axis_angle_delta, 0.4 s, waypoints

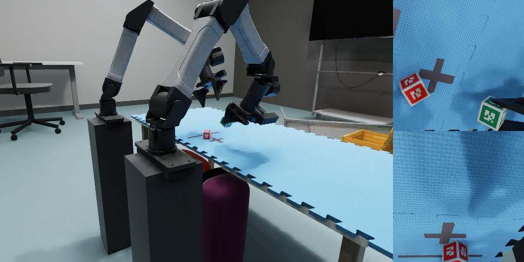R 358 -66 107, -13 46 -88, -99 -15 7, 30. L 343 32 169, 12 -45 -89, 36 -81 46, 71. Camera -232 -749 312, 53 81 -27, 84 -55 1

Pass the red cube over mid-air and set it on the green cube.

right position: 0.7 -7.2 -2.1; rotation: -0.96 -0.26 0.06 26.7; gripper: 0.0
left position: -0.8 -0.2 -3.4; rotation: 0.74 0.38 0.56 31.2; gripper: 7.1
